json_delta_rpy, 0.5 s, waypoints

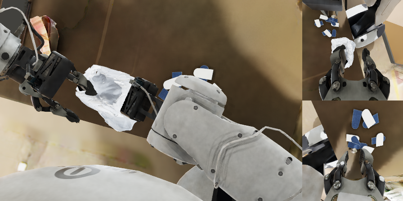R 221 64 22, 10 25 -96, 92 -38 0, 33. L 230 264 105, -43 -58 -69, -88 44 18, 45. Camera 150 -203 849, 11 41 -91, 6 -91 -40

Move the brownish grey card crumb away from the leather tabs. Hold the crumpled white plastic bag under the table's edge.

{"right": {"position": {"x": -0.3, "y": 0.4, "z": -8.3}, "rotation": {"roll": 0.1, "pitch": -0.1, "yaw": 0.0}, "grip": 0.27}, "left": {"position": {"x": -1.9, "y": -2.2, "z": -12.0}, "rotation": {"roll": 0.2, "pitch": 0.5, "yaw": 0.5}}}
